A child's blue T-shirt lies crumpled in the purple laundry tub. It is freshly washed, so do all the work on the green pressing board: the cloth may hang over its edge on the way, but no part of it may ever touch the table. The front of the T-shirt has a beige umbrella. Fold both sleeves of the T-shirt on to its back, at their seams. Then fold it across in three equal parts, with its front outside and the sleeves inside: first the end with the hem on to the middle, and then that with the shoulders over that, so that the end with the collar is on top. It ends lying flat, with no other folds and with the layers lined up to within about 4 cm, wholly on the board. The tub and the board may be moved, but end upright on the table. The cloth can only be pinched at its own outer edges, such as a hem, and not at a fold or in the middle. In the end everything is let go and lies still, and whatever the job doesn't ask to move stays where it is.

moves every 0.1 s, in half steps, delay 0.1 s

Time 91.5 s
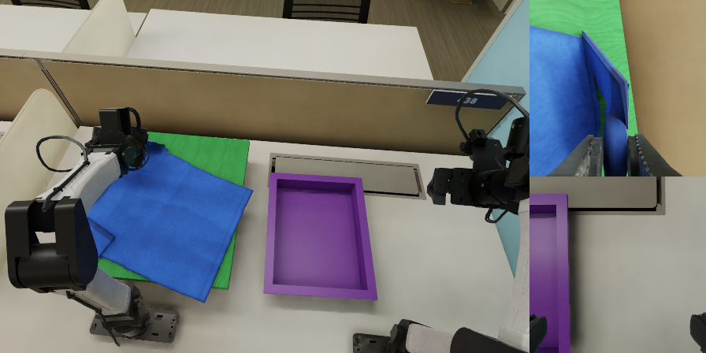C557 R605632334504588547600500492081 L419672394486568572523431569012

hold
hold
hold
hold
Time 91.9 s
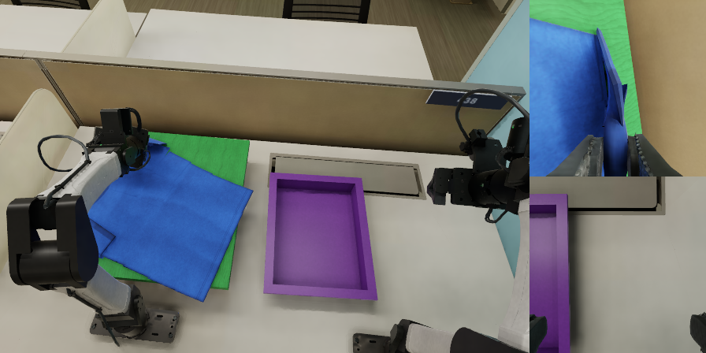C557 R605632334504588547600500492081 L419672395487568572524432569012

hold
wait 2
L499500520
L498498540
L499498555
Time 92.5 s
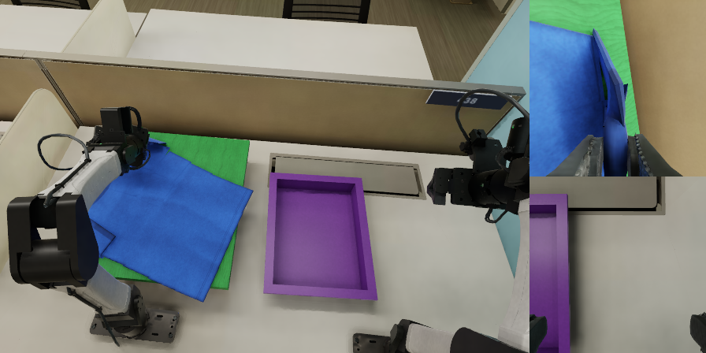C557 R605632334504588547600500492081 L419672396487568572524431569012

L501500557
L502502552
L502504552
L502506526
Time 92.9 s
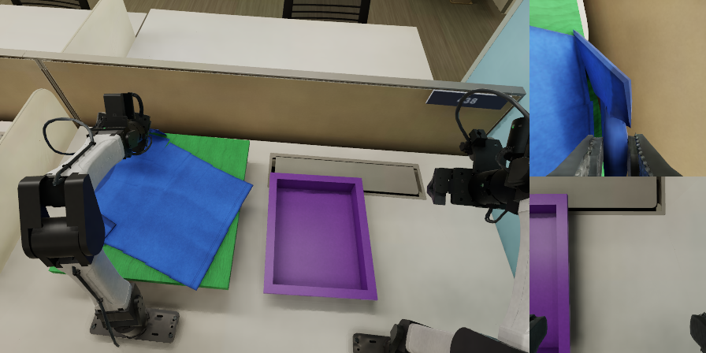C557 R605632334504588547600500492081 L418670408487567573524430568012

L503508497
L504512466
L505510455
L503510448
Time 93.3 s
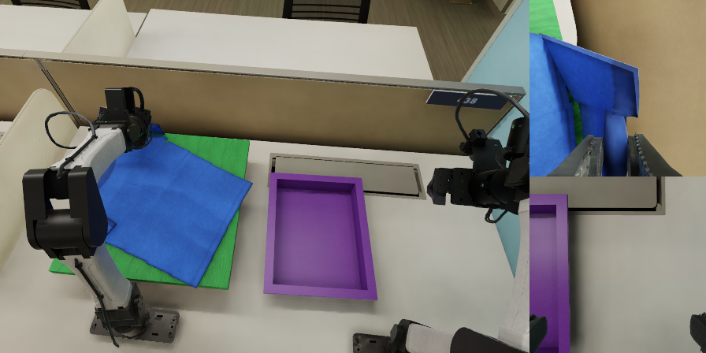C557 R605632334504588547600500492081 L418670409487567573524430567012

L505508455
L505508458
L505512455493500498490
L503514456493500498490
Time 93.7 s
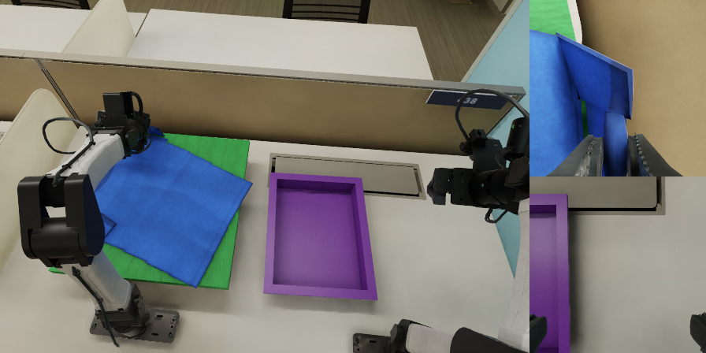C557 R605632334504588547600500492081 L418669406487565574524429566012

L503514456493500498490
L507512458493500498490
L506512462494500500490
L506512468
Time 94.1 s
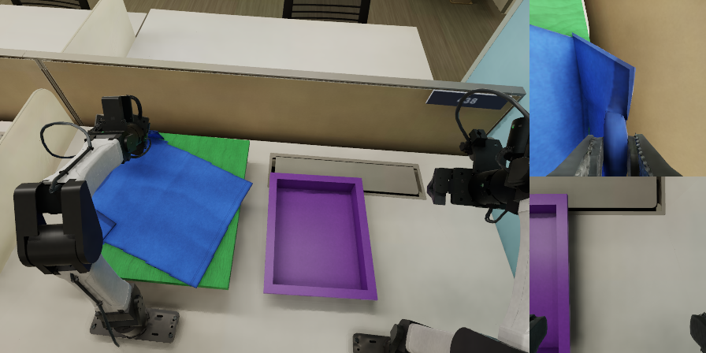C557 R605632334504588547600500492081 L419669403487566574524430567012

L505512473
L505512476
L504512478
L504512478
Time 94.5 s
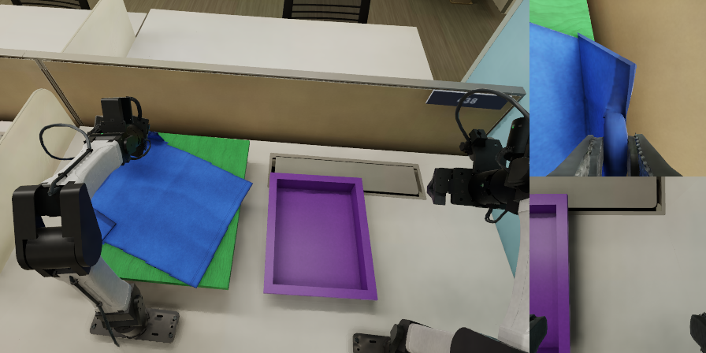C557 R605632334504588547600500492081 L419669402487566574524430567012

L502510482
L502510487
L500510492
L500510492
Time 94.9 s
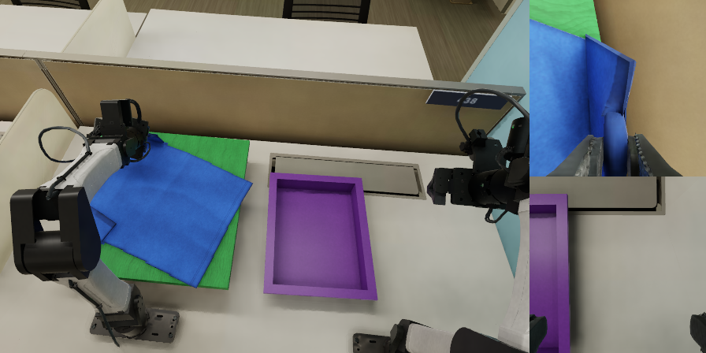C557 R605632334504588547600500492081 L419669400487566574524430567012

L502510493
L500510494
L500510494
L502510496
L502508496
L500508497
L500508497
L500508497
L500508497
L500508497
L500508497
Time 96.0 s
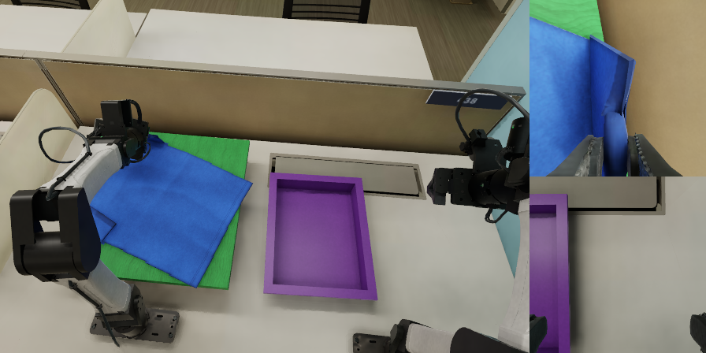C557 R605632334504588547600500492081 L419669400486566574524430567012

L500506497
L500506497
L499506499
L500504500
hold
L498476521511500500490
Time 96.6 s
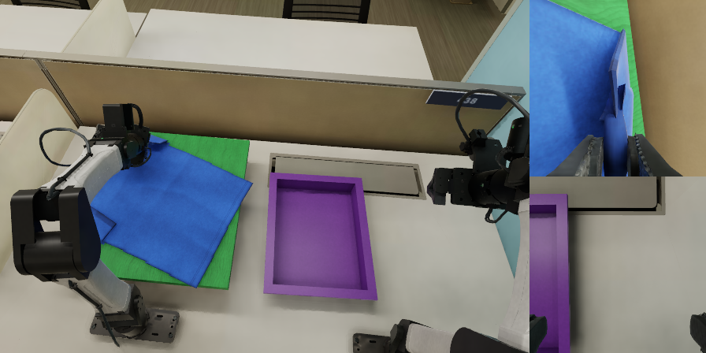C557 R605632334504588547600500492081 L419675396487573568524436573012

L498466527517500501490
L498464527517500501490
L499466525516500499490
L499472520511500500490
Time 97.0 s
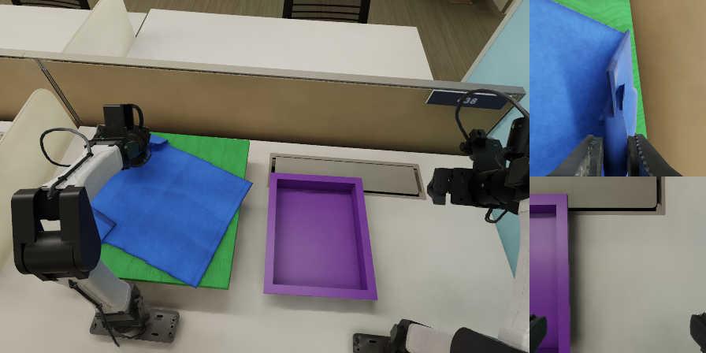C557 R605632334504588547600500492081 L419673397487570570524434571012

L498476515508500500490
L500486508
L500496503
hold
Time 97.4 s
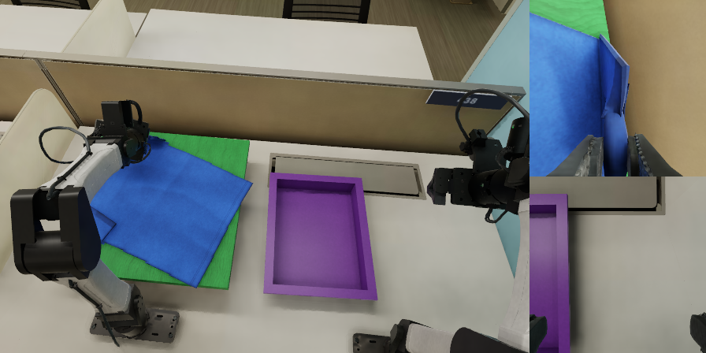C557 R605632334504588547600500492081 L419670399486567573524431568012

hold
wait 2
L494500484499500499515
L490496471499500499515
L489470459499502499519
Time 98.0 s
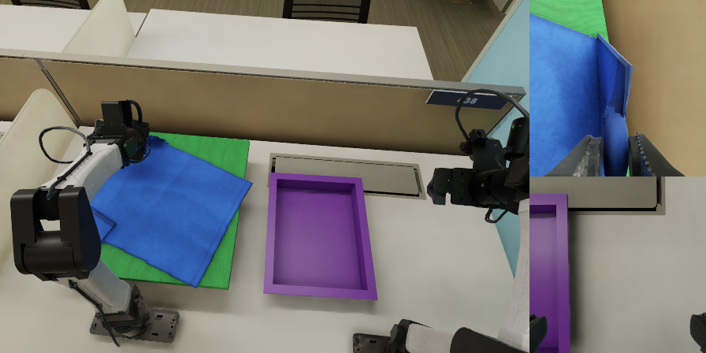C557 R605632334504588547600500492081 L419670399487567573524431568019

L488444446499502499507
L507438437497516506500
L528448430495530510500
L551476426492542515500
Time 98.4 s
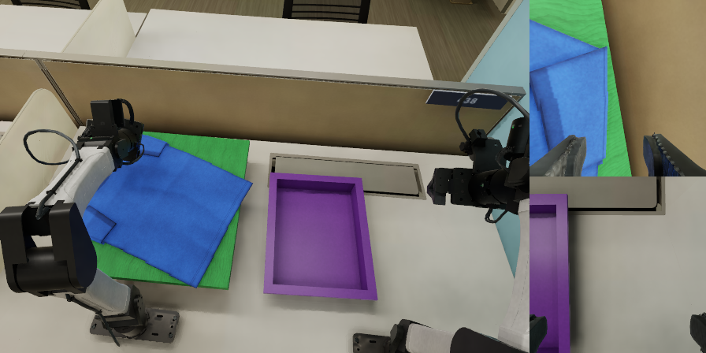C557 R605632334504588547600500492081 L418662393488566574527431567032

L564502419487548518500
L552520433485538514500
L558524433487542515500
L561522430488546517500
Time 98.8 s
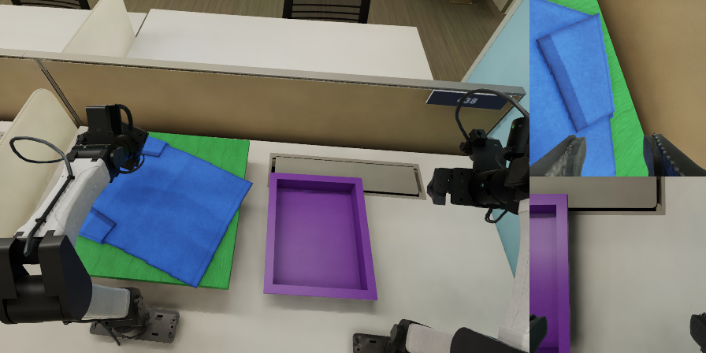C557 R605632334504588547600500492081 L425660385496568573543435562032

L551520440490538512500
L555512438491540514500
L558516433491544517500
L549520438491536514500
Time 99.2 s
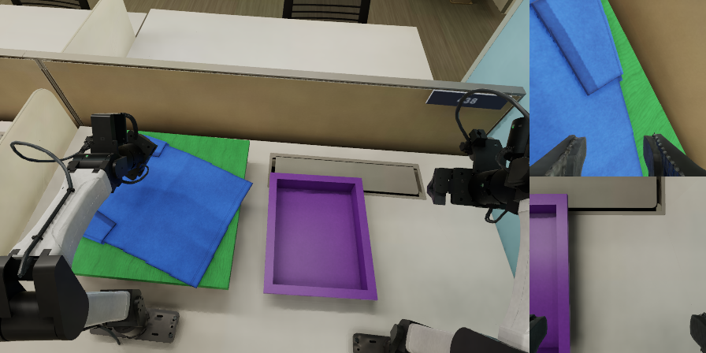C557 R605632334504588547600500492081 L433661377504570571559441555032

L552518433491540514500
L555518430489542515500
L545518440490536512500
L551520434491538514500
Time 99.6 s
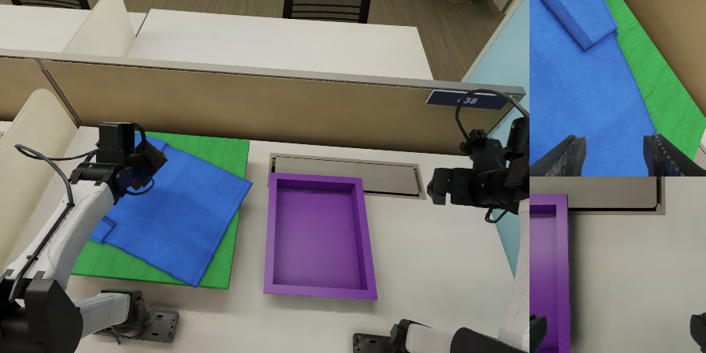C557 R605632334504588547600500492081 L441662370512572568572446544032

L552522427489542515500
L545524437490536512500
L545520434489538515500
L548522428488540517500
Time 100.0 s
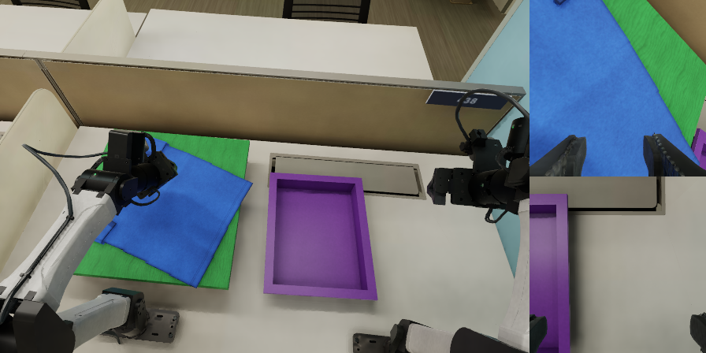C557 R605632334504588547600500492081 L447662364518575564581452533032

L542522437489534515500
L542522431489536515500
L544524427488540517500
L534524436489532515500
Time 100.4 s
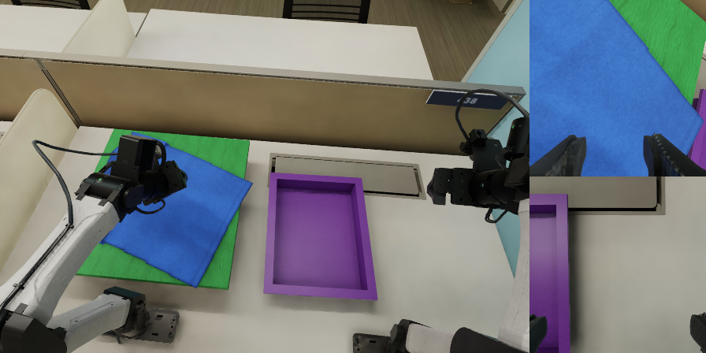C557 R605632334504588547600500492081 L457663356525578557589458518032

L535524432491534517500
L537524428491538519500
L529524437491532517500
L529524435491534517500
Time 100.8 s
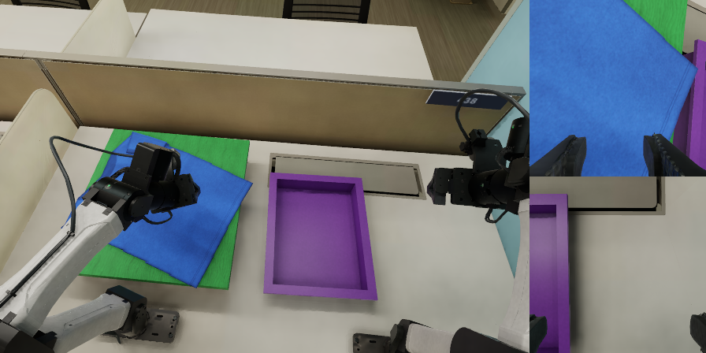C557 R605632334504588547600500492081 L465664348531581549593464501032

L532522432491536519500
L525518442494530517500
L525520442494530517500
L520520448497526517500
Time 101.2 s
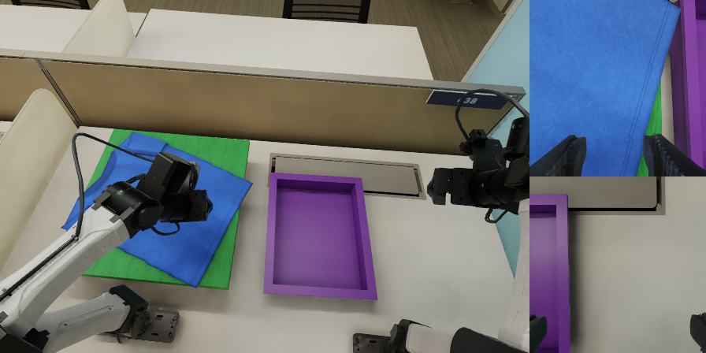C557 R605632334504588547600500492081 L471666341533584542594469488032

L525520447497528517500
L519522453497526514500
L510524464497520514500
L504526469497516514500
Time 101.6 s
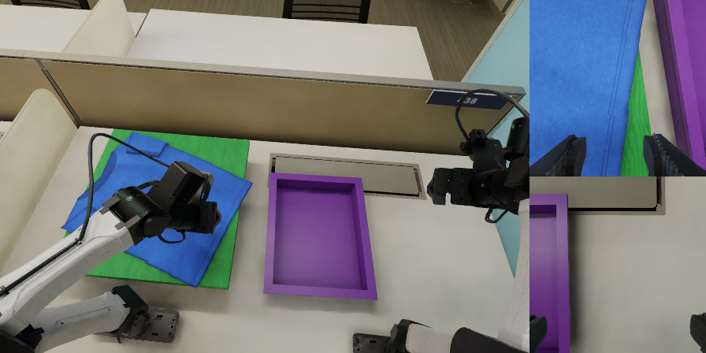C557 R605632334504588547600500492081 L477667334535586537593474474032

L501528472495514513500
L498528474497512511500
L497530476497512511500
L498530474497512511500
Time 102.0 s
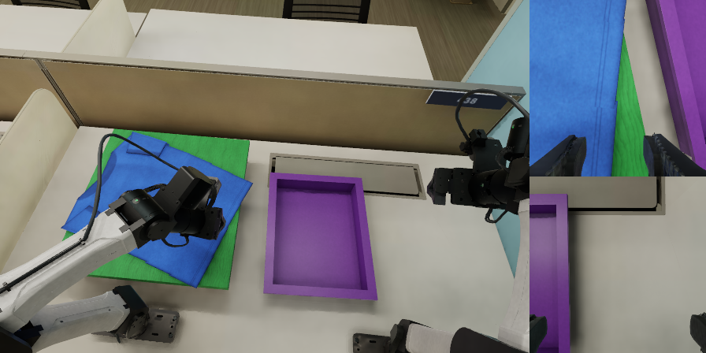C557 R605632334504588547600500492081 L480669332535587535592476468032

L500526476497512511500
L498524480497510508500
L494522484497506508500
L489520488498504507500
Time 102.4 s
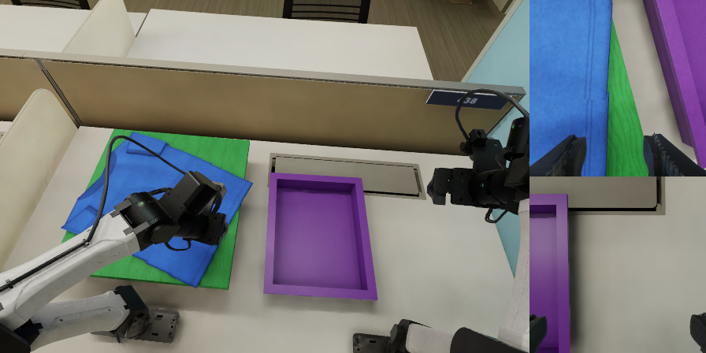C557 R605632334504588547600500492081 L481670330535588533591477464032

L491518490498504507500
L489518491498504507500
L489516491498502507500
L492514491
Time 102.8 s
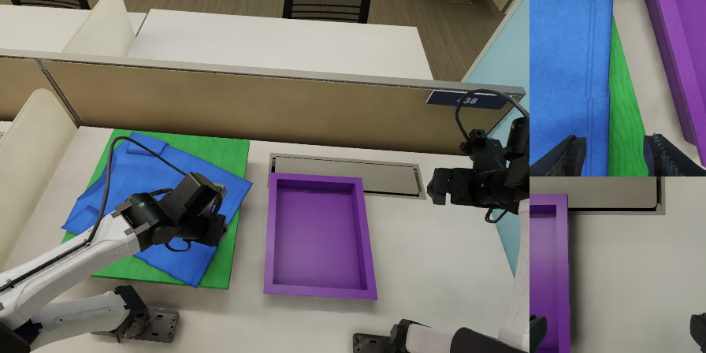C557 R605632334504588547600500492081 L481672329534588532591479464032

L495508494
L496504496
L496500498
L496500498
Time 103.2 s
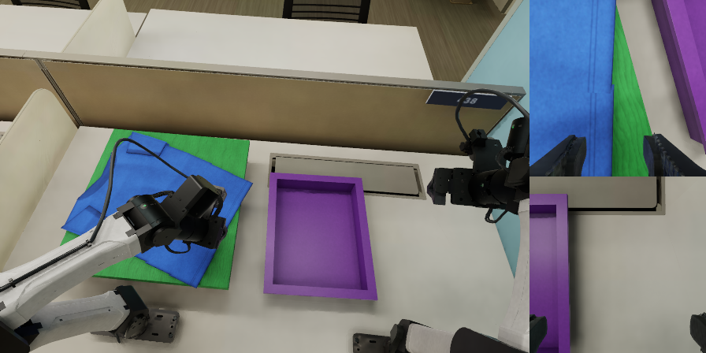C557 R605632334504588547600500492081 L480672329533589532591480463032

hold
hold
hold
hold
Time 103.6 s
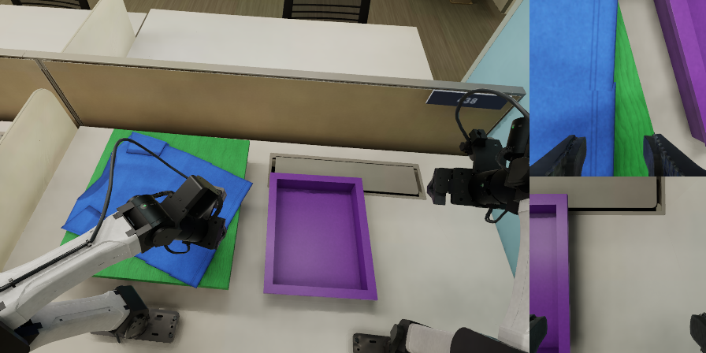C557 R605632334504588547600500492081 L480673329532589532591480463032

L501502499500502497500
L503506500500506497500
L504510499500508497500
L510510499500508497500
L513510502500506494500
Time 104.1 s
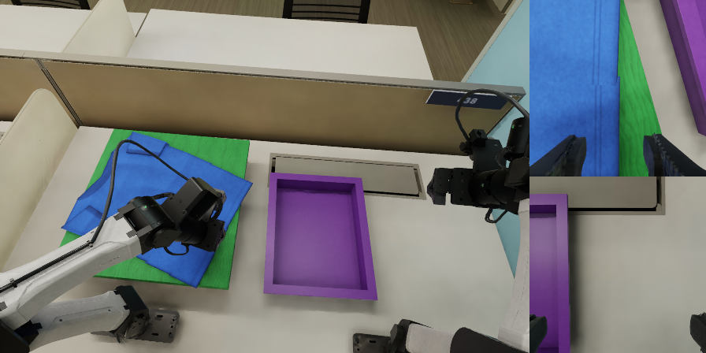C557 R605632334504588547600500492081 L479675328531590531590482461032

L513512505502504493500
L513510505500504494500
L513510505500502494500
L513510505502502493500
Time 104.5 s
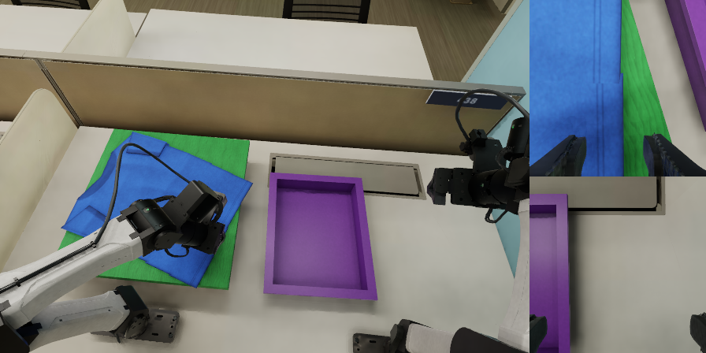C557 R605632334504588547600500492081 L479677328531590530590483460032

L513512505500502494500
L511512503500502494500
L514510506500500492500
L513510505499500493500
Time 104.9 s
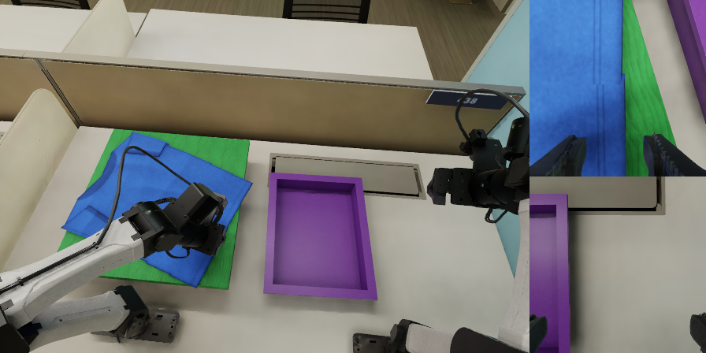C557 R605632334504588547600500492081 L479679328531590531590483459032

L511512503500500494500
L513512505500500494500
L513512505499500493500
L513514505499500493500
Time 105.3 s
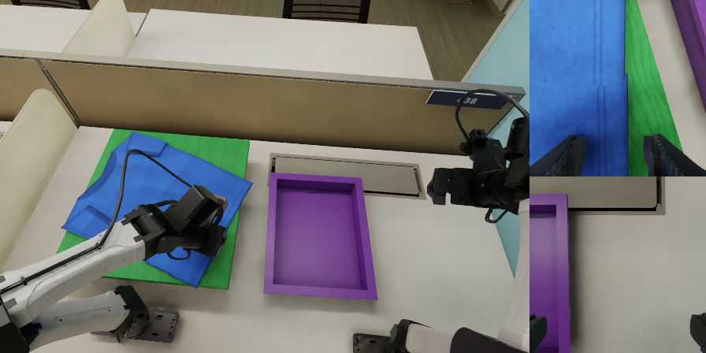C557 R605632334504588547600500492081 L479681328531590531590483459032

L500500500500500500500
hold
hold
hold
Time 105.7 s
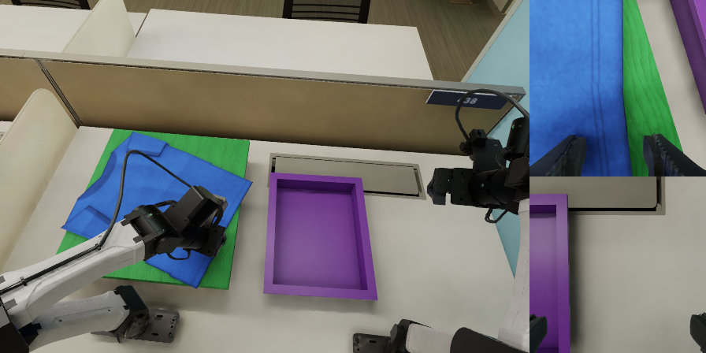C557 R605632334504588547600500492081 L479681328532590531590482459032

L500500500499500499468
L501500499499500499468
L501500499497500500487
L501500499499500499488
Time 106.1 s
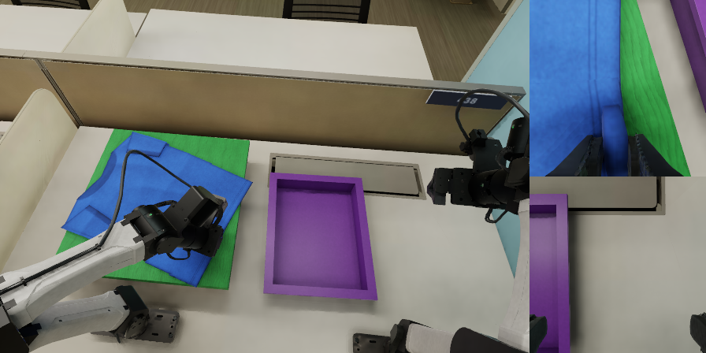C557 R605632334504588547600500492081 L479681328532590531590483459013

L503500500499500499488
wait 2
L496462504501500501490
L490426507503500506490
L481392512505500506490
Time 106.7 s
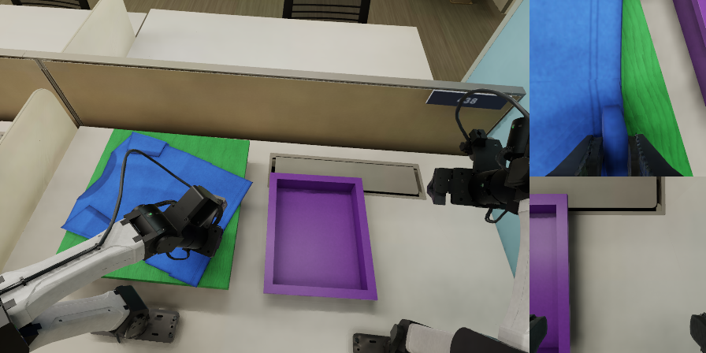C557 R605632334504588547600500492081 L479677328531590531590483459013

L475386512505500509490
L451402512502500514490
L434416512499502517490
L420426517498502518490
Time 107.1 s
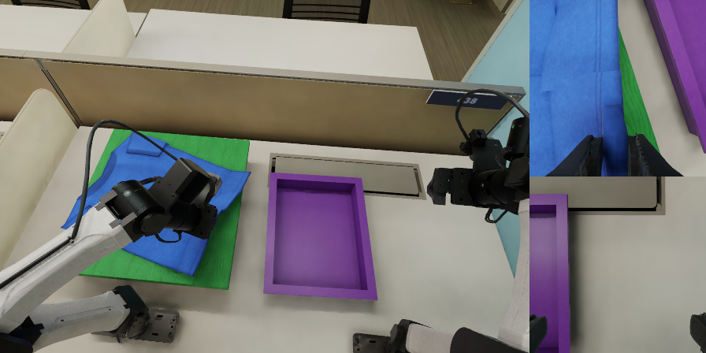C557 R605632334504588547600500492081 L475658333530589536591486460013

L419430515499506517490
L422446515498508513490
L424462515497510508490
L439480510494512505490
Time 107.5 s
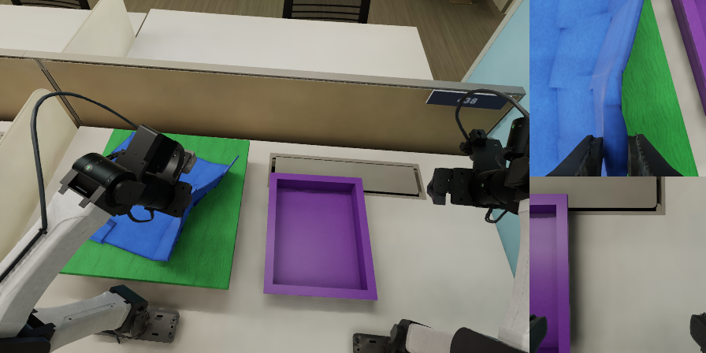C557 R605632334504588547600500492081 L461647338522590538593492464013

L443484512496514504490
L443482518497516500490
L450480519499514499490
L450492522499516493490
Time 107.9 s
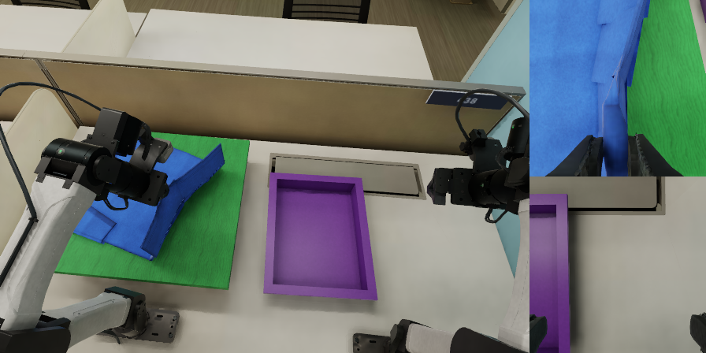C557 R605632334504588547600500492081 L448646342520591535594492466013

L450506522498516489490
L454510521498514489490
L457518524499516484490
L458522525498516480490
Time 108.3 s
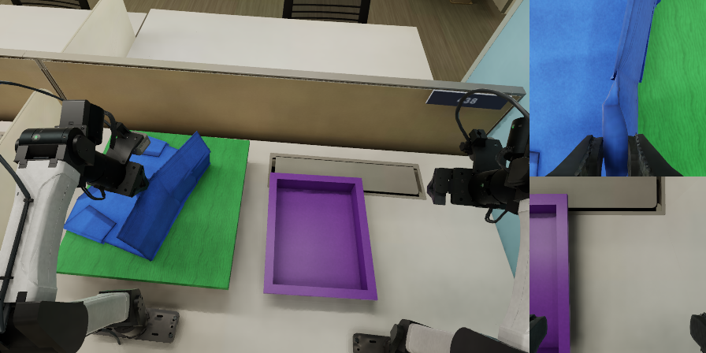C557 R605632334504588547600500492081 L438648346524592532593488465012

L462520524498514480490
L467532523494514473490
L469538523494514467490
L475532520496510466490
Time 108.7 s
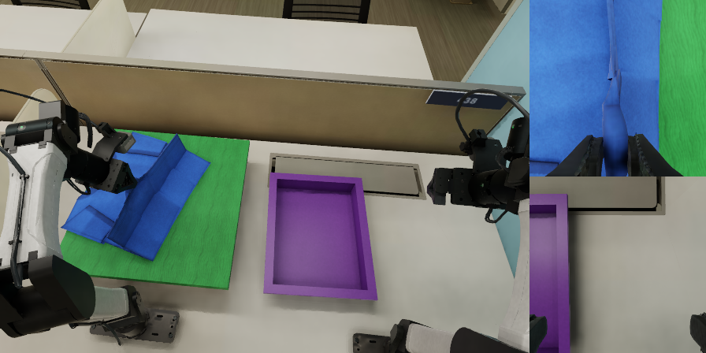C557 R605632334504588547600500492081 L428655350534590526590476465012

L482534516494510464490
L495530513497510465490
L497528511496508466490
L504518507498506472490
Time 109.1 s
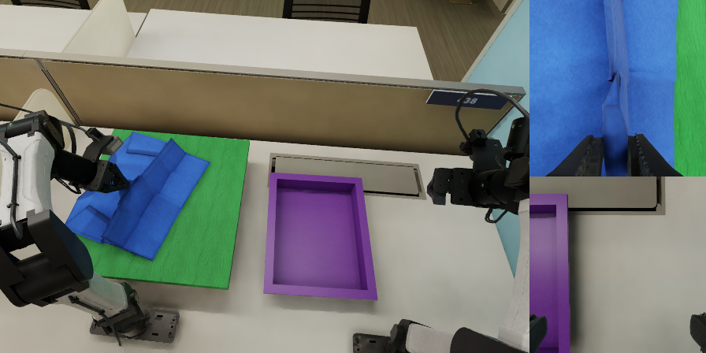C557 R605632334504588547600500492081 L423661353546586522586463465012

L508514503498506474490
L510510502498504477490
L508510500497504476490
L508512500495502477490
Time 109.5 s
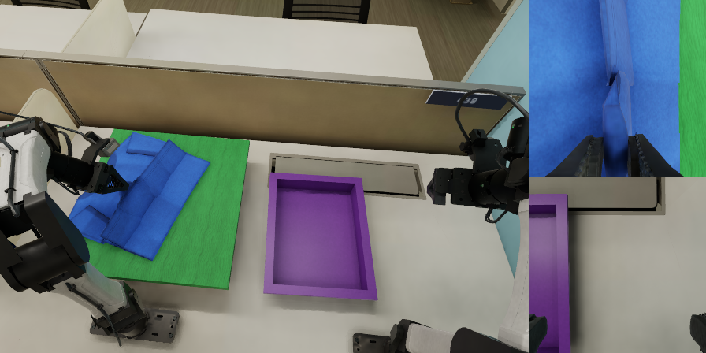C557 R605632334504588547600500492081 L421666354554582520582455465012

L507510499495502477490
L508506500495502480490
L508506500494502479490
L508502500495500480490
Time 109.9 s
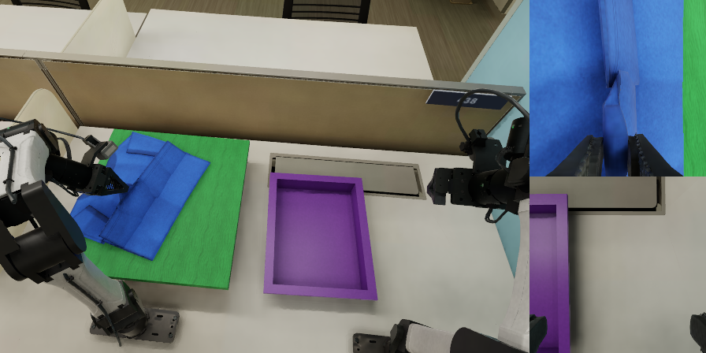C557 R605632334504588547600500492081 L421669354559579517579449465012

L508494500498500483490
L510488499499500487490
L513486499500500489490
L513488499499500490490
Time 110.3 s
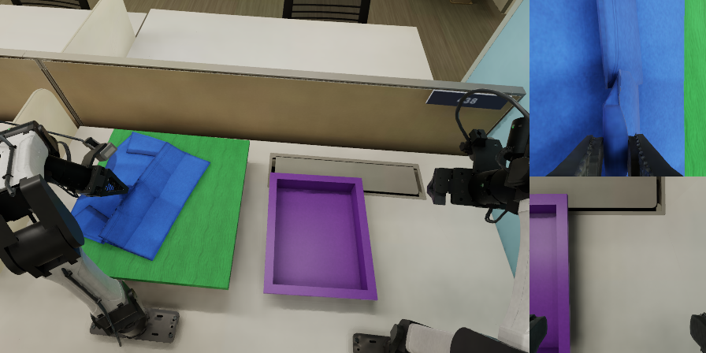C557 R605632334504588547600500492081 L420670355561578516577446466012

L513488499499500490490
L513488499499498490490
L510490499499500490490
L508494500499500493490
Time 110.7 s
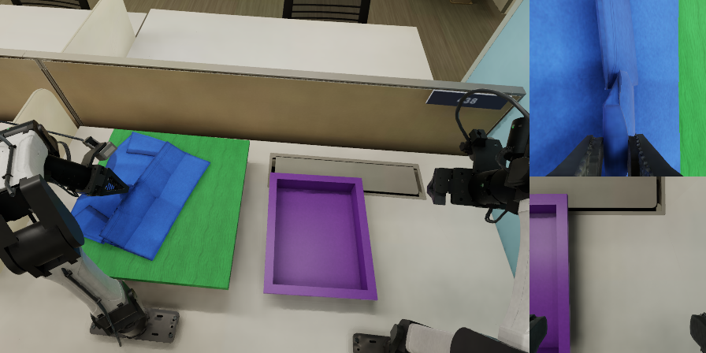C557 R605632334504588547600500492081 L421669355563576516576444466012

L504496499
L501498499
hold
hold
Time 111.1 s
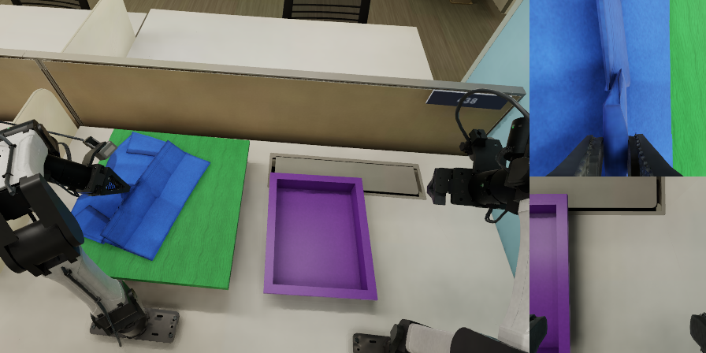C557 R605632334504588547600500492081 L422668354565574516574442466012

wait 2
L487498507501500501514
L473496512501500501514
L464476517505494509519
L463458516509488516508
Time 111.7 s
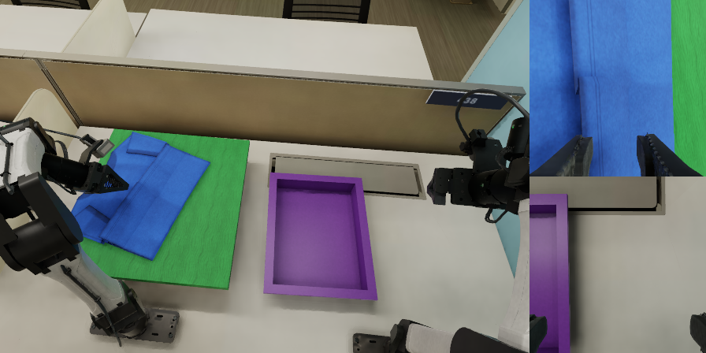C557 R605632334504588547600500492081 L418667357564575518575444466028

L461456511512490527500
L457462510511494539500
L449486509511500547500
L440508512511506553500
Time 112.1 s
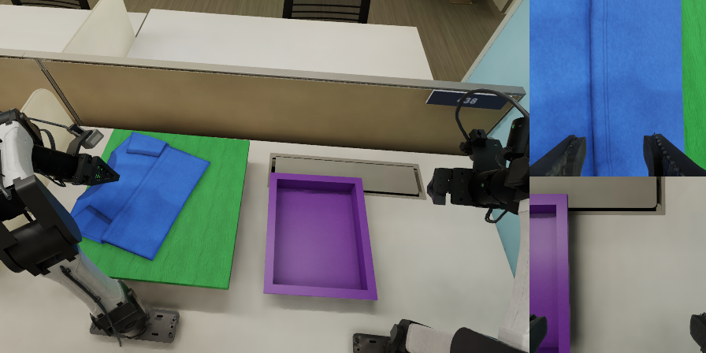C557 R605632334504588547600500492081 L413661359555580525582455464032

L436526516509510557500
L428532520512514560500
L427534521514516563500
L430534521514518563500
